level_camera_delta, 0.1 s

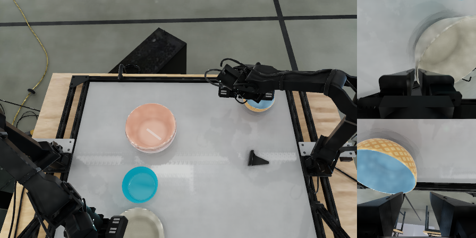R 235 749 490, 19 82 54, -98 12 17, 41. L -224 772 -8, 31 88 -36, 94 -35 -3, 5. Camera 838, -2 90 44, 100 2 0

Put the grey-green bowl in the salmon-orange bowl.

R500500500500500500501 L500488501500500500495
